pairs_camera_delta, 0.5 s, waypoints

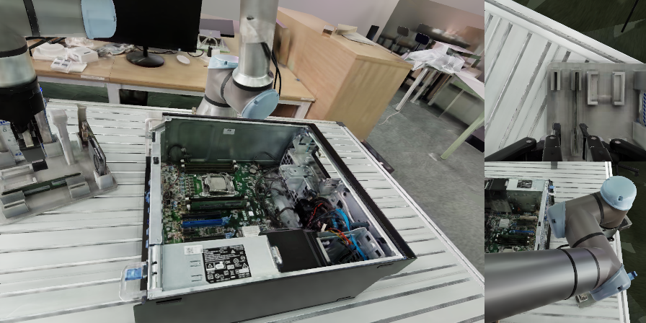R -396 -3 482, -24 74 63, -60 -62 50, 22. Camera 506, 23 -74 -63

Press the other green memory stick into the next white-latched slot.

position x=-22 y=+24 z=+32 rotation rx=+0.1 ry=+0.0 rz=+0.0 grip=+1
